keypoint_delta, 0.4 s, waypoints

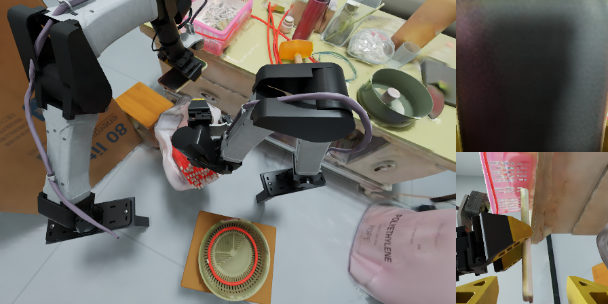R -42 453 344, -8 8 99, 5 100 -8, 44. L -106 452 490, 15 97 17, 80 -2 -60, 79. Camera 839, 9 91 40, 100 -10 0

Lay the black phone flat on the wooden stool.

R507503497505493500502502501 L445514514482501544482500469
